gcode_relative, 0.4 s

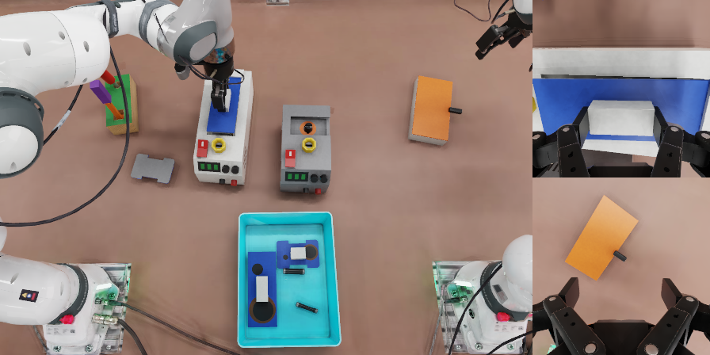R 540 -520 281, 0 0 -100, 37 -93 0, 87. L 502 153 139, -15 1 -99, 99 -9 -15, 65. Camera -38 27 1054, 32 1 -95, -1 -100 -1

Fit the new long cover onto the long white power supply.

T1 G91 G1 X0.0 Y0.0 Z0.0 A0.0 B0.0 C0.0 S87.6
T2 G91 G1 X-2.0 Y0.3 Z-5.3 A-0.4 B-3.4 C0.0 S24.1
